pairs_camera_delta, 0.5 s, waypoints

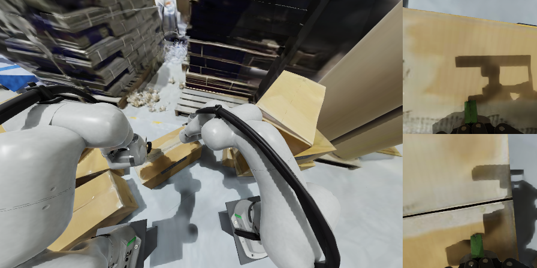R -85 55 1026, -12 50 86, 81 -45 38, 0. L -443 173 906, -19 44 88, 63 -63 46, 0. Camera 1163, 9 -56 -82

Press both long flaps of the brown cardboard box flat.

R: position x=+0 y=+0 z=+2 rotation rx=+0.0 ry=+0.0 rz=+0.2 | L: position x=-1 y=+2 z=+5 rotation rx=+0.2 ry=+0.1 rz=-0.2 grip=-1
